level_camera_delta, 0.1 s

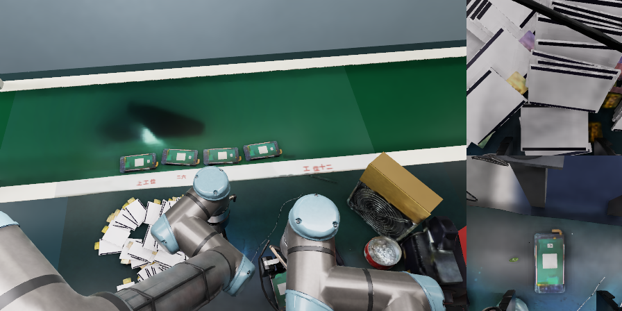R 127 843 218, 0 100 0, -98 0 -22, 79. L -46 993 355, 0 100 0, -35 0 94, 79. Camera 1000, 0 85 53, 100 0 0

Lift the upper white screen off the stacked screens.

R500500500500500500499 L501497501500500500489
